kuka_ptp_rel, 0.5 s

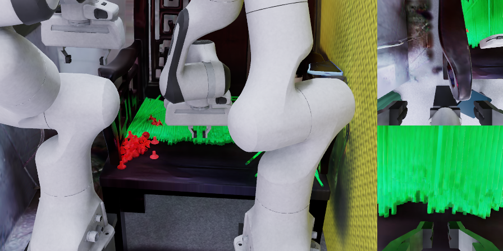R joints 32 24 -4 -141 8 163 60, 414 -20 41, -3 -1 -100, 10 -99 0, 17. L joints 2 -50 3 -164 3 113 48, 278 256 319, -3 1 -100, -1 -100 -1, 78. Camera -796 -128 766, 86 10 -50, 12 -99 0

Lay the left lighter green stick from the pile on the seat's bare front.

R: PTP_REL {A1 -0.24, A2 2.32, A3 0.43, A4 0.59, A5 0.61, A6 1.88, A7 0.10}
R: GRIP(18.1)
